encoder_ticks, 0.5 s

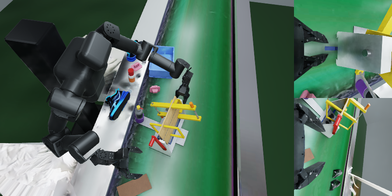R joints 24 -12 -33 -154 -2 70 43, 379 -344 225, 80 20 -57, 26 -97 2, 108. L joints -47 26 -45 -53 -20 -2 -77, 513 177 15, -8 -41 -91, -98 18 0, 45. Camera 441 -513 1197, -13 50 -86, 97 24 -1
2325,1909,1678,291,2021,2849,2536,108,1519,2346,1539,1444,1816,2023,1166,45

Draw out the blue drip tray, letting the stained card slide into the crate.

2325,1909,1678,291,2021,2849,2536,108,1516,2322,1532,1490,1808,2002,1189,45
